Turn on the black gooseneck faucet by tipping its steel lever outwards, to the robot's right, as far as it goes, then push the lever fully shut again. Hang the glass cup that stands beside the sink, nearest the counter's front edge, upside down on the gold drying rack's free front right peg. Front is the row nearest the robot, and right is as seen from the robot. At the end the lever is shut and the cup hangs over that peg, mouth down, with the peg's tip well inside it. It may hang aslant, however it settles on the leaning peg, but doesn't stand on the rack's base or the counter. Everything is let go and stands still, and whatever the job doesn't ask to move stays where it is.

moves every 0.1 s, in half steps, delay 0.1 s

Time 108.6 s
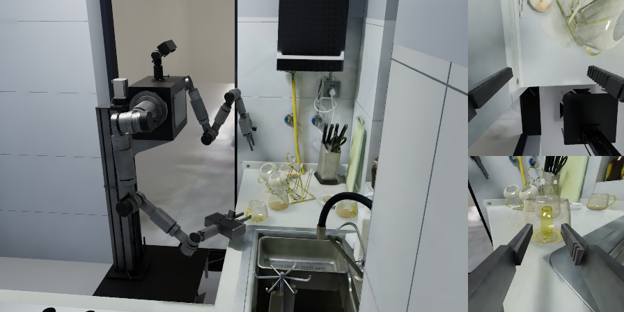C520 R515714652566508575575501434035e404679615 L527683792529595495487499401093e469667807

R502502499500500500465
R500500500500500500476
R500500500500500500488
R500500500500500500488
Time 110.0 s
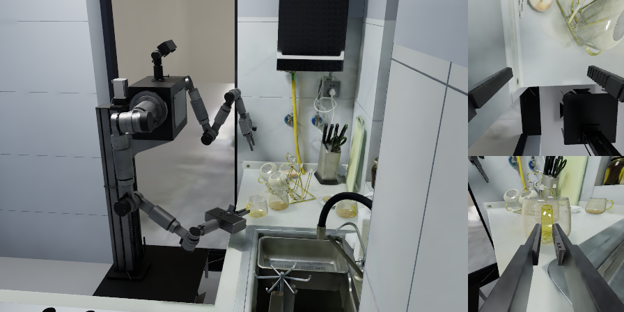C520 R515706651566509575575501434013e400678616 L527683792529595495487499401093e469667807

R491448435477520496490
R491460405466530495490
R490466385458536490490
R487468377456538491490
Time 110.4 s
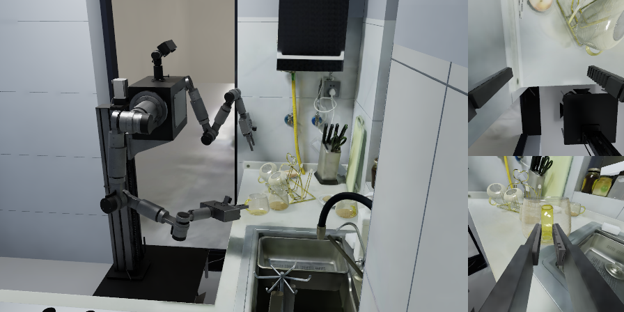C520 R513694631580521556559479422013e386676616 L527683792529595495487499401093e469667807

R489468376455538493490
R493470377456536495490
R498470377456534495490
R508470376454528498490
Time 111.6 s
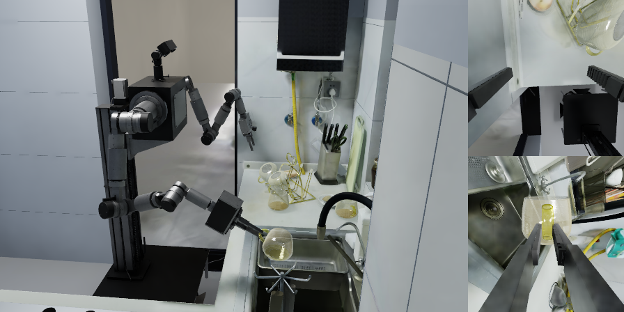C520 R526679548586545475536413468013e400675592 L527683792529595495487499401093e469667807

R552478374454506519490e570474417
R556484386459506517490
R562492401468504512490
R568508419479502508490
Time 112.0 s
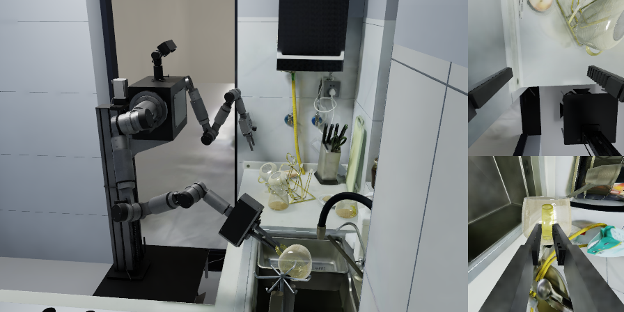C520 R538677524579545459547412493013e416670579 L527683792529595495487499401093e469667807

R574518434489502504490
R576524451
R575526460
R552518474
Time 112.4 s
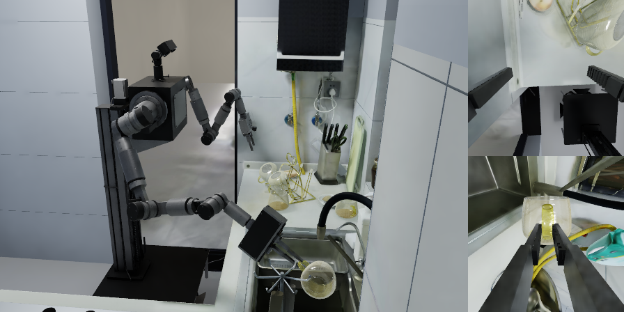C520 R554683512578545456549413497013e429666575 L527683792529595495487499401093e469667807

R532510484
R516504492
R504498499
hold
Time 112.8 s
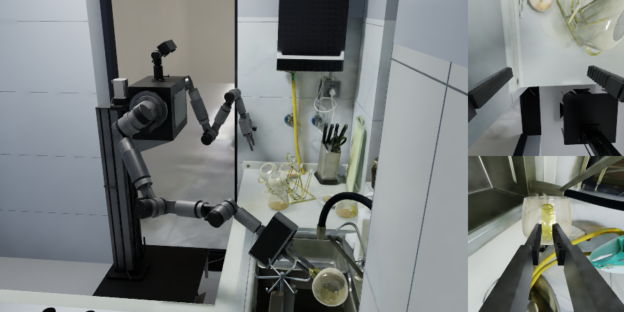C520 R558684510578545456549413497013e435663574 L527683792529595495487499401093e469667807

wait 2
R521510494494494502490
R543522490489490506490
R549524488489488506490
R549522488489488506490
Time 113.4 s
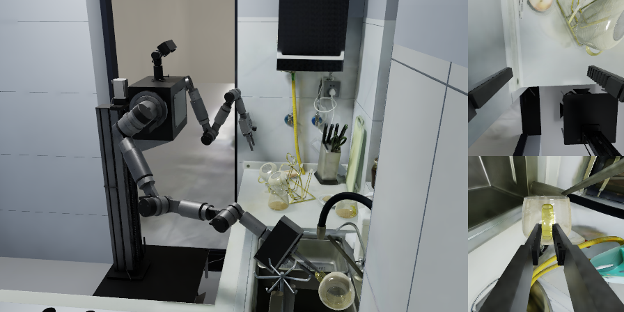C520 R564688509579545458551414505013e439661573 L527683792529595495487499401093e469667807

R538516486492494503490
R527512486
R522510485
R520508484
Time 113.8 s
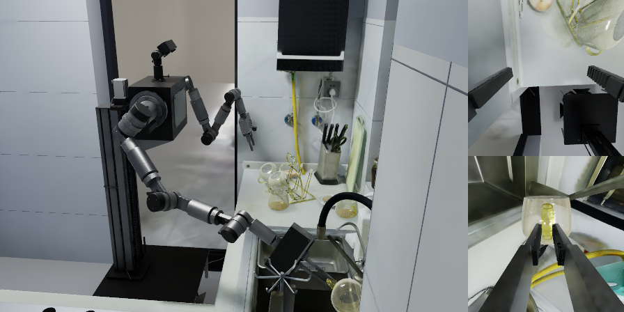C520 R573692506580544459553416511013e447655571 L527683792529595495487499401093e469667807

R513506484
R505504485
R499500485
R497500486
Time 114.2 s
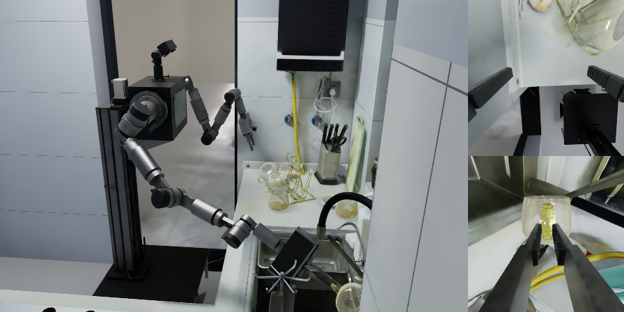C520 R574693503580545459553416511013e450652570 L527683792529595495487499401093e469667807

R495500487
R493498486
R495498491
R497500497
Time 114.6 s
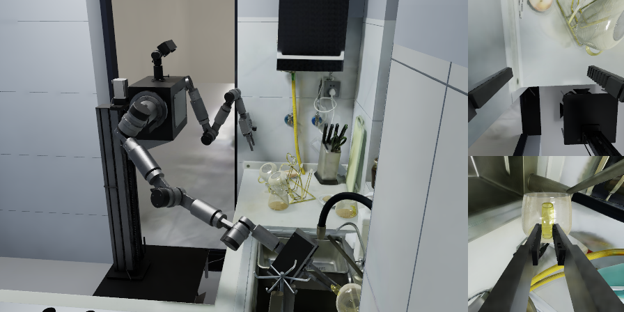C520 R573693501580544460552415511013e449652569 L527683792529595495487499401093e469667807

R487494505
R476486509
R479484490498502501490
R485482469498508501490
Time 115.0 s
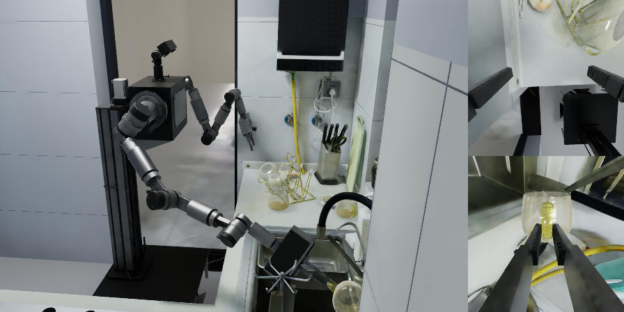C520 R569691500579545459553416511013e446653568 L527683792529595495487499401093e469667807

R490478455499512498490
R494478449499510498490
R487486454499506498490
R480494458
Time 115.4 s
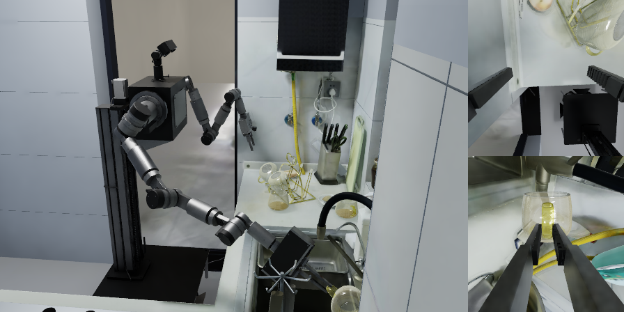C520 R567687490577543453552415508013e447651566 L527683792529595495487499401093e469667807

R487498477
R496498495
hold
hold
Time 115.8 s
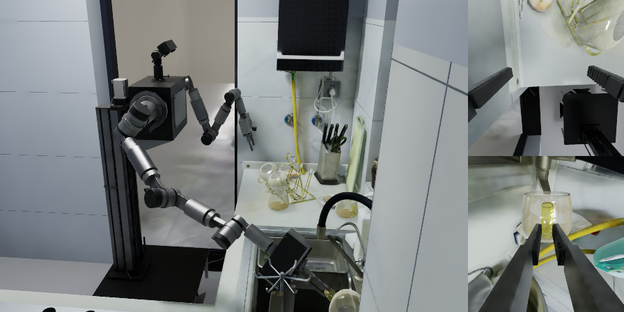C520 R565686487577543452552415508013e446650564 L527683792529595495487499401093e469667807

hold
hold
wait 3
R504506492498512501490
R507512485497524499490
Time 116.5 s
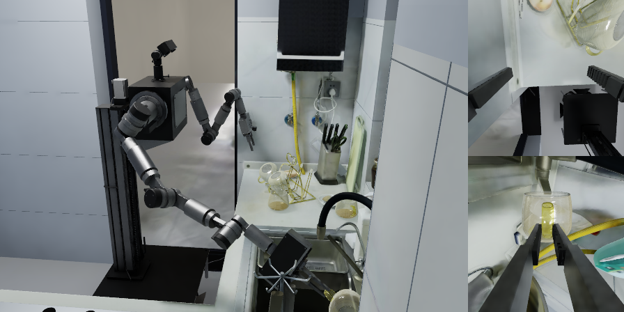C520 R565687486576543451552415506013e447650564 L527683792529595495487499401093e469667807

R517512487497518499490
R519512489497510499490
R523510492
R524508495
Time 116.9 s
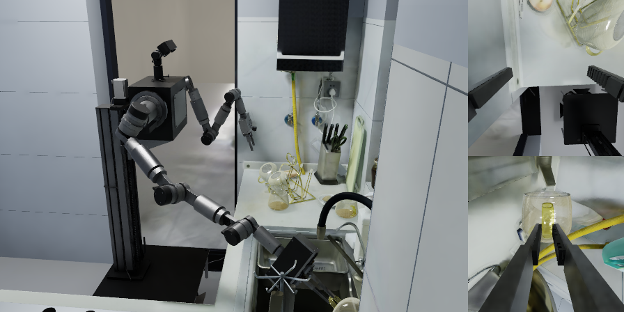C520 R569690484570542442552415501013e455646568 L527683792529595495487499401093e469667807

R521502505
R516498513
R508496516
R505496519
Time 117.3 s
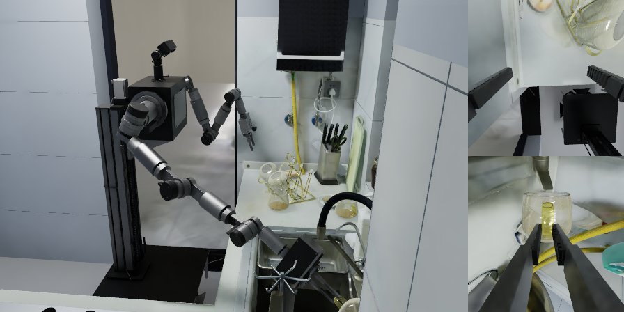C520 R572690486570541441551414501013e458643568 L527683792529595495487499401093e469667807

R501498519
R499500520
R500500517
R500500517
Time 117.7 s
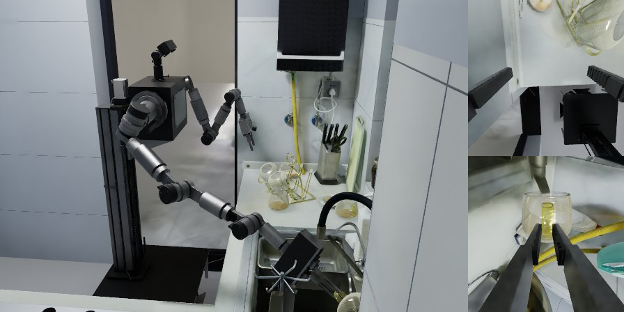C520 R573689489570541441551414501013e457647571 L527683792529595495487499401093e469667807

R500500517
R500502517
R502502510
hold
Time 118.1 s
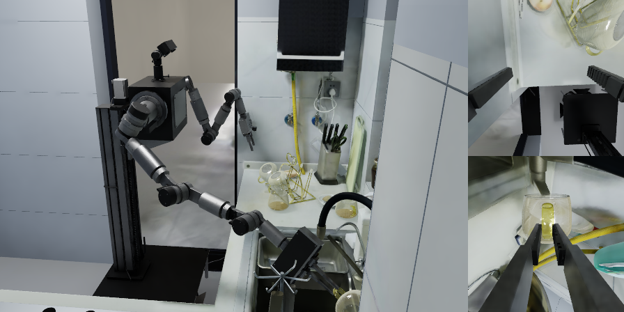C520 R573689492570541441551414501013e456649572 L527683792529595495487499401093e469667807

hold
hold
hold
R490500495
R479500490
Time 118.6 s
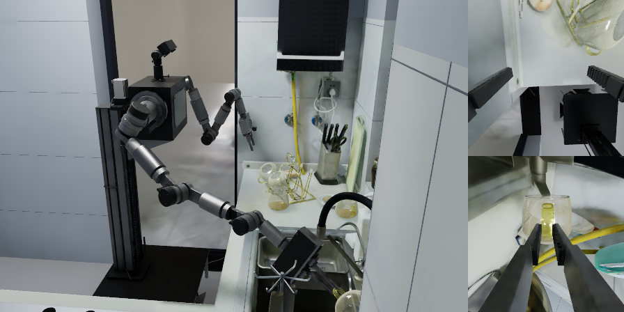C520 R572689492570541441551414501013e454651573 L527683792529595495487499401093e469667807

R462488506
R449472519
R432474548492488501490
R419478575485476501490
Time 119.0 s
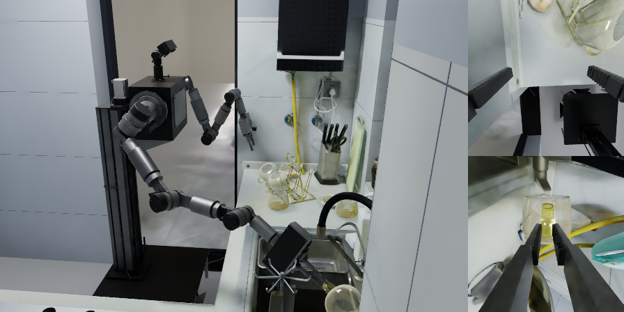C520 R562683497572539443550414505013e440658572 L527683792529595495487499401093e469667807

R408486591481466501490
R403488602478462499490
R403492608478462499490
R408492608477462500490e342460452
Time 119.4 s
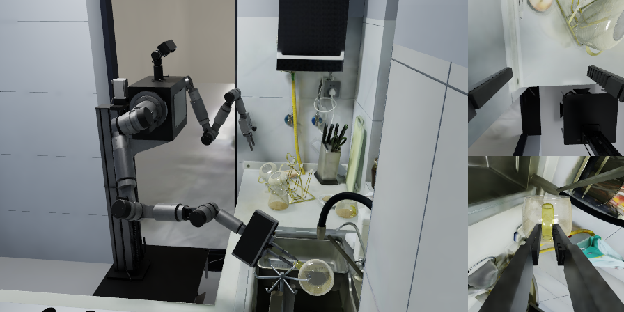C520 R542679519586531460545416531013e407664567 L527683792529595495487499401093e469667807

R418494613474464499490e365452464
R428494618473466497490
R442496626473468495490
R450498631472470493490
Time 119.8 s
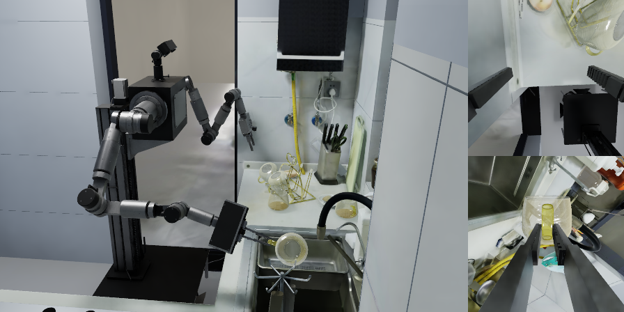C520 R527677545595522478531424558013e382657564 L527683792529595495487499401093e469667807

R459498637473472491490
R464500641473474491490
R466498640472474489490
R466498640472474489490
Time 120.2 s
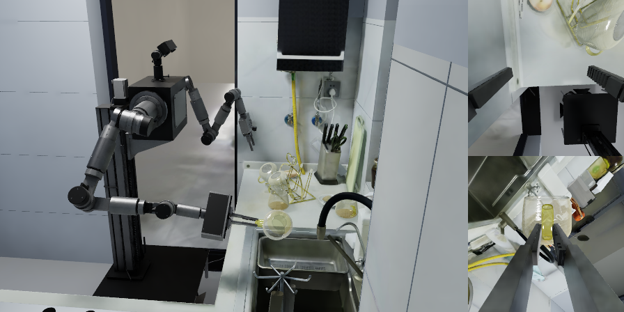C520 R519676576599511496510438578013e372657570 L527683792529595495487499401093e469667807

R467498642473472491490
R469498641472472489490
R471498641472474489490
R471498643474474488490
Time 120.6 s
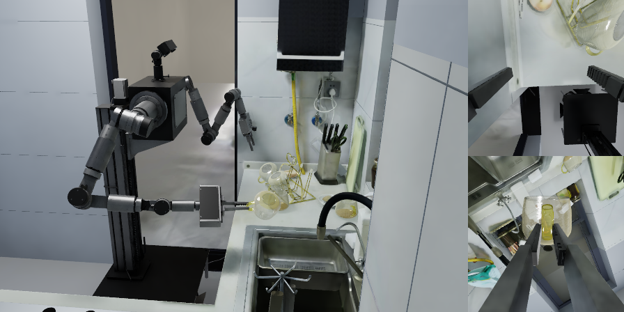C520 R512675607599504515489456589013e368659576 L527683792529595495487499401093e469667807

R483500640476474487490
R493504639476474487490
R508506638477474485490
R520510635479474484490
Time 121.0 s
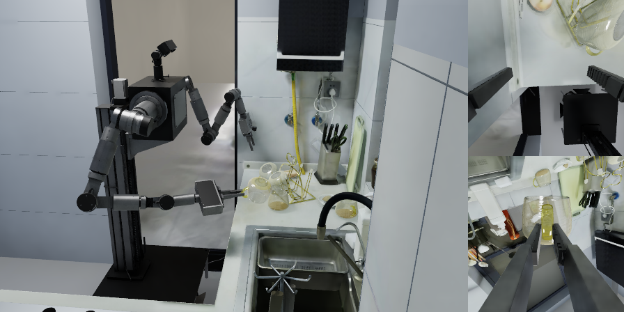C520 R510677638594499534467475591013e375665581 L527683792529595495487499401093e469667807

R533512635483474483490
R543514635485474482490e592548541
R547516634485476482490e597542550
R550514631482478481490
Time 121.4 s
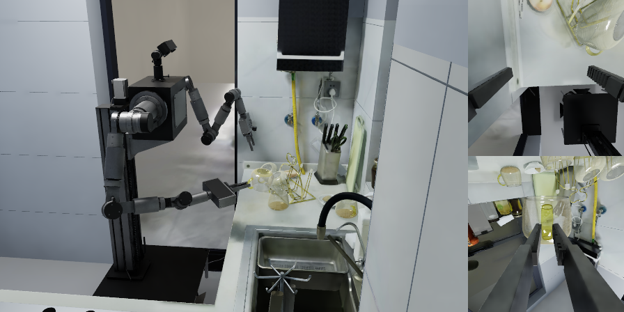C520 R517680664586494550450490586013e390673587 L527683792529595495487499401093e469667807

R560512599492486490490
R566508574498492494490
R549506546
R530502525
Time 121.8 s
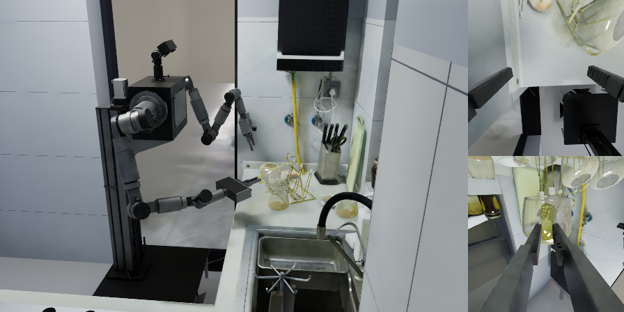C520 R530683685580491559441499581013e409678597 L527683792529595495487499401093e469667807

R515500512
R503498503
hold
hold
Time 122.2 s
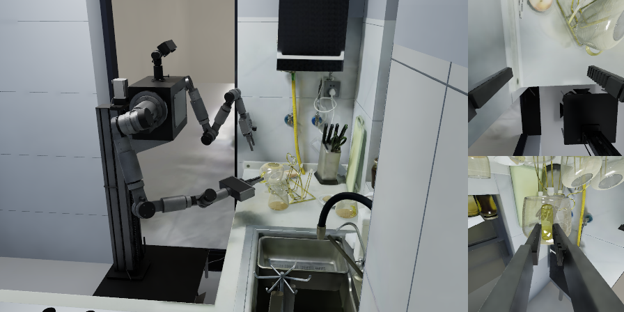C520 R532684686580491559441499581013e413679599 L527683792529595495487499401093e469667807

R507492506
R514484514498502501490
R525474527
R537468536
R545478541
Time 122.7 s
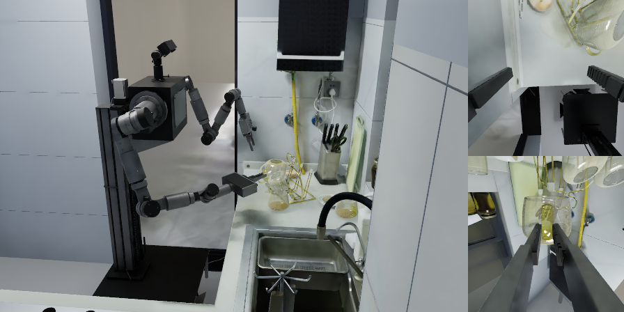C520 R537679691581492558442500581013e419678602 L527683792529595495487499401093e469667807

R548490544
R544506537
R537516531
R525536516501500504490
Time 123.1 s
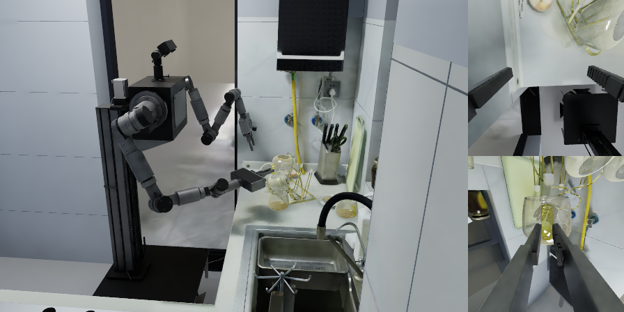C520 R547680699581492558442499581013e427678609 L527683792529595495487499401093e469667807

R515550505
R515546505502500512490
R517540506506500521490
R520536503507500525490
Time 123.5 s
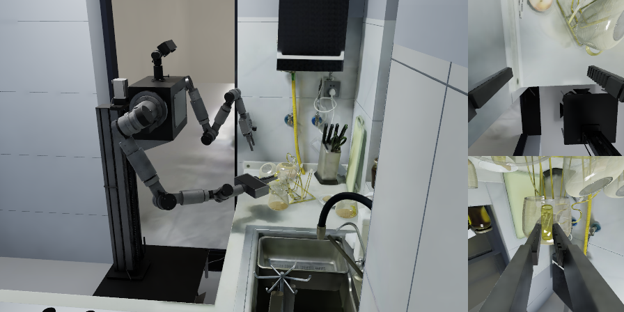C520 R550689701581497558442494581013e430677613 L527683792529595495487499401093e469667807

R521534505508500529490
R517528505503500531490
R511524507499500532490
R507512502500500517490
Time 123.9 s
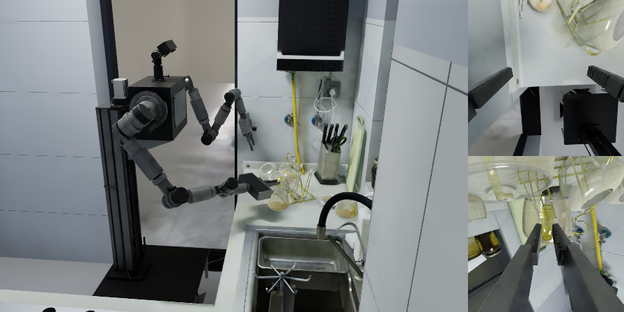C520 R554697702580516558446475581013e441673606 L527683792529595495487499401093e469667807

R504500499
hold
hold
hold
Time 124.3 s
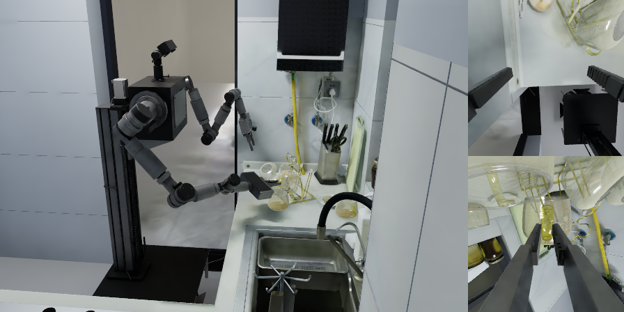C520 R554697702580517558447474580013e446670604 L527683792529595495487499401093e469667807

hold
hold
hold
hold
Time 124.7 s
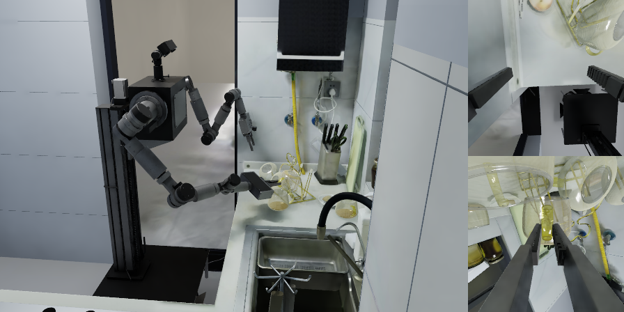C520 R554697702580517558447474580013e446670603 L527683792529595495487499401093e469667807

hold
R499502498497500503490
R500502496496500508490
R503500497496498508490
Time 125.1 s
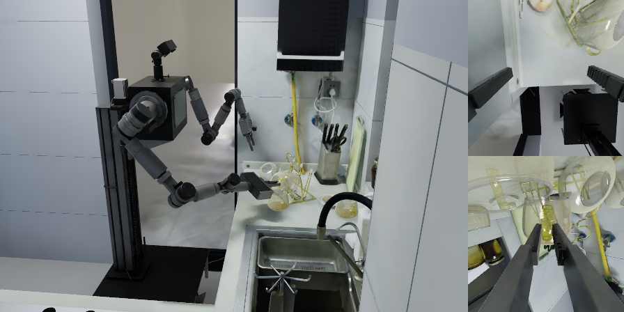C520 R554697702579519558447474581013e448669602 L527683792529595495487499401093e469667807

R501502497495498508490
R500502496495500508490
R499502498495500510490e516488490
R499502498495498510490e514488493
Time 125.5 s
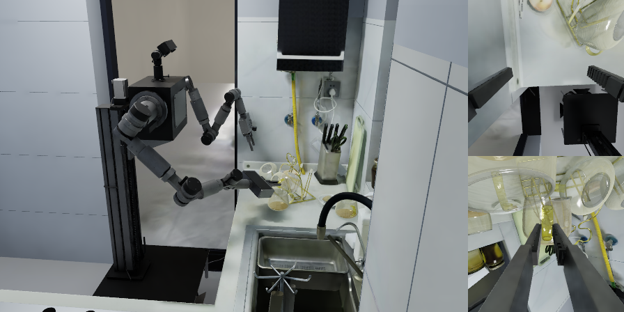C520 R554698702577526558448474581013e453665598 L527683792529595495487499401093e469667807

R499502498497498510490
R499504496498500505490
R499504498
R497504499
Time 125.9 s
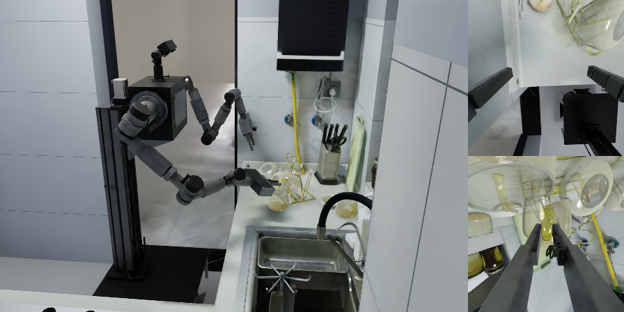C520 R554697701576529558448473581013e455663597 L527683792529595495487499401093e469667807

hold
R499504498
hold
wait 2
R500500500500500500525
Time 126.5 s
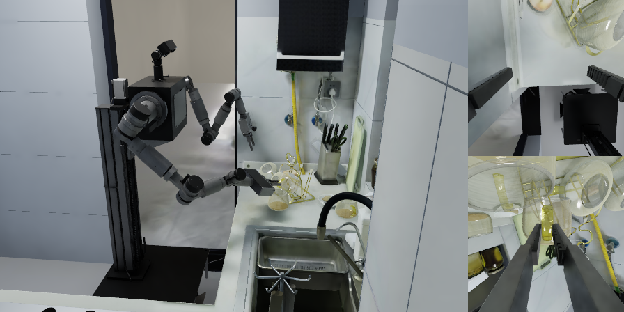C520 R554697701576530558448473581013e455663597 L527683792529595495487499401093e469667807

R500500500500500500525
R500500500500500500517
hold
hold
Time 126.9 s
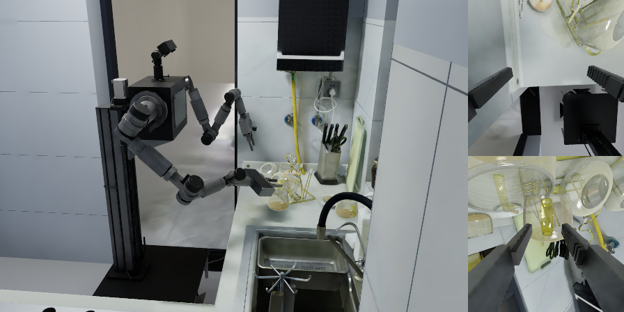C520 R554697701576530558448473581037e455664596 L527683792529595495487499401093e469667807

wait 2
R483498489
R468496476
R464496471
R463494469
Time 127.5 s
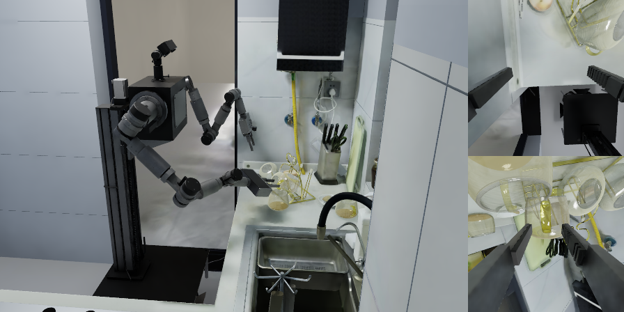C520 R549696698576530558448472581037e451665592 L527683792529595495487499401093e469667807

R458482466e450518469
R455472463e447518466
R455470463
R456468463
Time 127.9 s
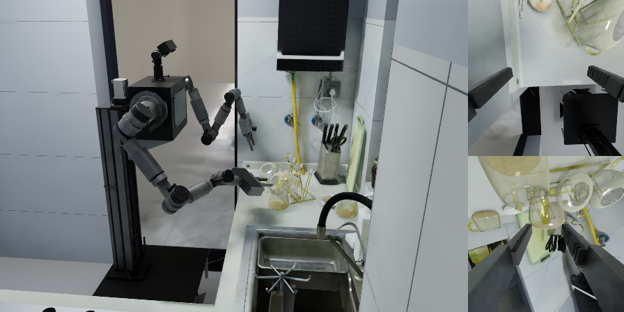C520 R539690690576529558448472581037e442667585 L527683792529595495487499401093e469667807

R469478473
R481488483
R493496492e483506500
Re488508507
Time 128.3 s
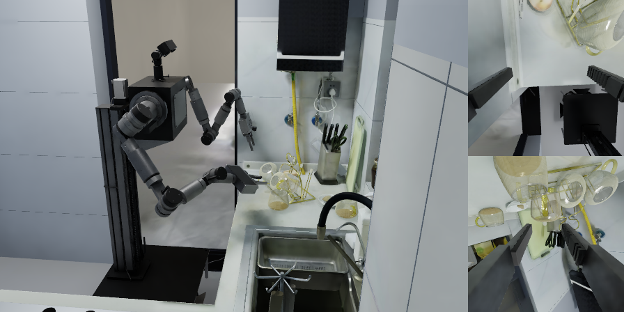C520 R535687686576530558448473581037e438667580 L527683792529595495487499401093e469667807

hold
hold
hold
hold
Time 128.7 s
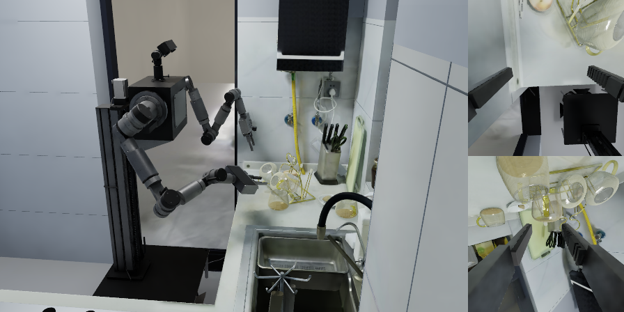C520 R534687686576530558449473581037e437668580 L527683792529595495487499401093e469667807

hold
hold
hold
hold
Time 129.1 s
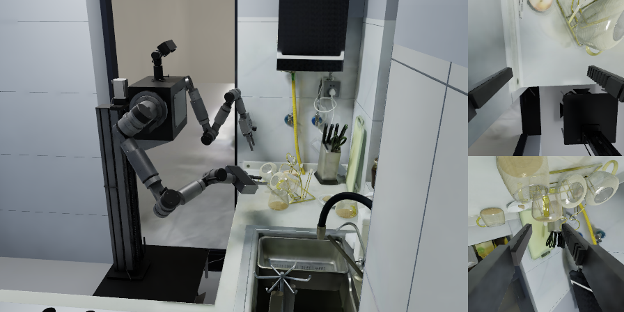C520 R534687686576530558449473581037e437668580 L527683792529595495487499401093e469667807

hold
hold
hold
hold
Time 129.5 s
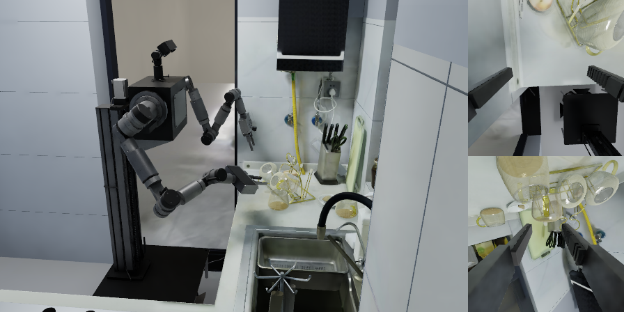C520 R534687686576530558449473581037e437668580 L527683792529595495487499401093e469667807

hold
hold
hold
hold
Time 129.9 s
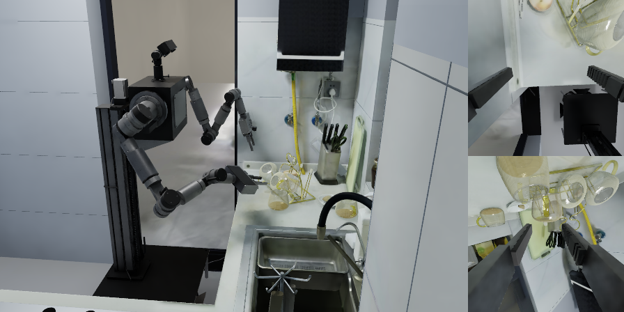C520 R534687686576530558449473581037e437668580 L527683792529595495487499401093e469667807

done
